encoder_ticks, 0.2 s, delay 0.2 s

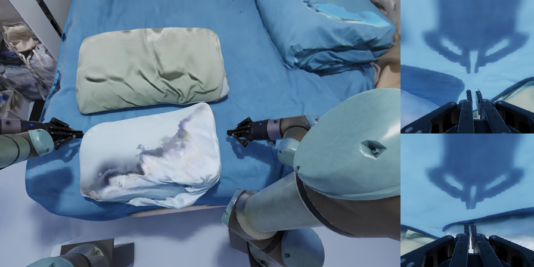R joints 49 -86 146 -134 -45 -110, 414 -237 53, 31 66 -68, -90 44 2, 5. L joints 105 -69 128 -152 -137 83, 460 365 58, 23 -69 -68, 94 35 -4, 10. Camera 84 -18 759, 43 -12 -89, -12 -99 7
2606,1067,3704,528,1532,794,5,3242,1262,3504,318,489,2992,10

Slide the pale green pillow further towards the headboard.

2658,1082,3687,421,1512,944,0,3210,1250,3513,239,540,2857,0
